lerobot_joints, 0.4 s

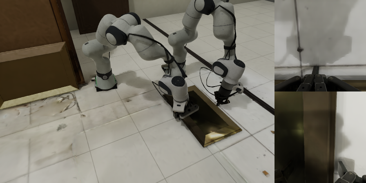R joints 24 39 19 -111 12 157 19, 467 167 15, -4 31 -95, 14 -94 -32, 88. L joints 17 17 0 -145 -6 160 -75, 427 449 13, -1 -3 -100, 99 15 -1, 0. Camera 1116 -327 899, -73 18 -66, 24 97 0
{"right_j1.pos": 23.8, "right_j2.pos": 39.3, "right_j3.pos": 19.0, "right_j4.pos": -110.7, "right_j5.pos": 12.2, "right_j6.pos": 156.8, "right_j7.pos": 18.6, "right_grip.pos": 100, "left_j1.pos": 17.2, "left_j2.pos": 16.6, "left_j3.pos": 0.2, "left_j4.pos": -144.9, "left_j5.pos": -6.2, "left_j6.pos": 160.5, "left_j7.pos": -75.1, "left_grip.pos": 0}

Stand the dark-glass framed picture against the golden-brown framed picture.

{"right_j1.pos": 23.9, "right_j2.pos": 39.6, "right_j3.pos": 19.0, "right_j4.pos": -110.6, "right_j5.pos": 12.2, "right_j6.pos": 156.9, "right_j7.pos": 18.5, "right_grip.pos": 100, "left_j1.pos": 16.9, "left_j2.pos": 16.4, "left_j3.pos": -0.1, "left_j4.pos": -144.8, "left_j5.pos": -6.5, "left_j6.pos": 160.0, "left_j7.pos": -75.3, "left_grip.pos": 0}
